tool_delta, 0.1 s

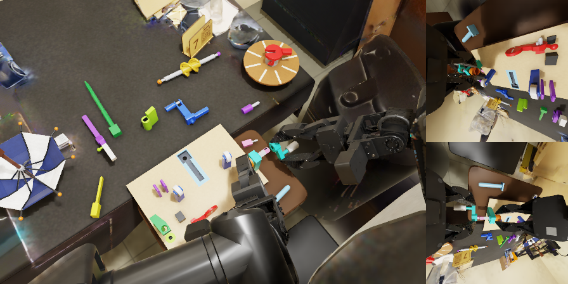R 150 726 319, -72 68 14, -48 -63 62, 46. L 77 717 278, 2 66 75, -44 -67 60, 23. Camera 787, 0 91 42, 100 0 0

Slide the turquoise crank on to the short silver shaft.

R500500500500500500454 L500500500500500500477
